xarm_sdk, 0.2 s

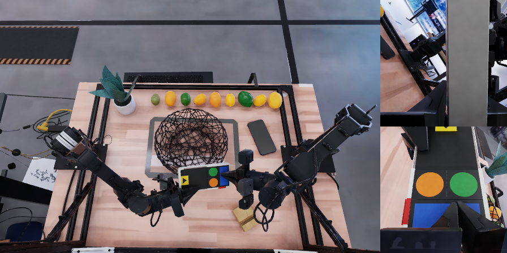R -137 -97 273, 26 83 -49, 84 5 54, 0. L -175 -3 248, 35 -94 1, -52 -19 83, 13. Camera -308 14 1038, 41 1 -91, 1 -100 0
right.set_servo_cartesian([-136.7, -96.8, 273.5, 132.6, -43.3, 130.1])
right.set_gripper_position(0)
left.set_servo_cartesian([-175.2, -2.7, 248.2, 89.4, -33.8, 20.7])
left.set_gripper_position(137)

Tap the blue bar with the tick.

right.set_servo_cartesian([-143.1, -98.1, 282.3, 132.6, -42.7, 130.1])
left.set_servo_cartesian([-175.2, -2.5, 250.2, 89.2, -33.9, 20.3])
left.set_gripper_position(0)
